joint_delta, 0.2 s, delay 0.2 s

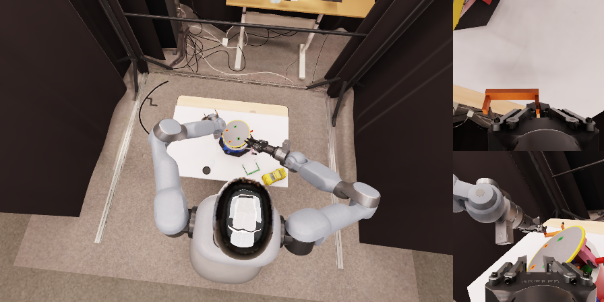R joints -12 33 -60 93 84 7 -23, 470 -43 203, 41 86 -31, 71 -51 -49, 26. L joints -18 -70 97 -65 32 17 50, 654 231 70, 54 33 -78, -50 87 2, 7. Camera -1 42 1400, 31 2 -95, 10 -99 1

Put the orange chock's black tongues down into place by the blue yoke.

R494506487525403560568499 L423533499411509408551493
